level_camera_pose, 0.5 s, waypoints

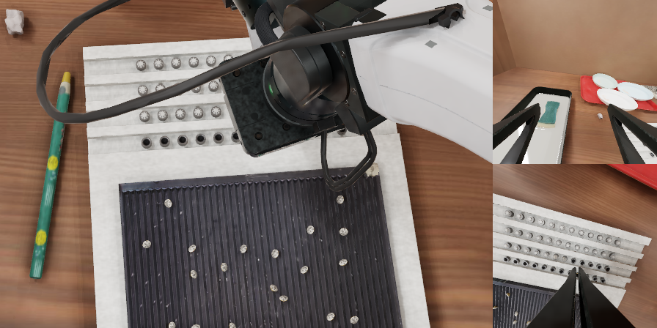R 79 686 283, -5 97 22, 94 -3 34, 5. L -254 552 242, -3 9 100, 99 -11 4, 95. Camera 730, 7 94 33, 100 -7 0
R520672321495597522594497534005 L436638311497509600599489504095

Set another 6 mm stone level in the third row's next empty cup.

R517673324494599514590499543001
